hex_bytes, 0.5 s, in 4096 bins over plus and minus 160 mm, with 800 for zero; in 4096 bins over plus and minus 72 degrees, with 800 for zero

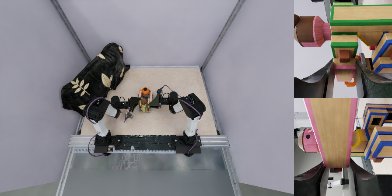R 3 834 396, -100 1 6, 2 100 5, 31. L -75 835 437, 100 0 5, 0 100 2, 31. Camera 979, -2 88 48, 100 2 0

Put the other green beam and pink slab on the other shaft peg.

7F97FA83C7FF80A7F6FFF8147F97F6800800800FFF
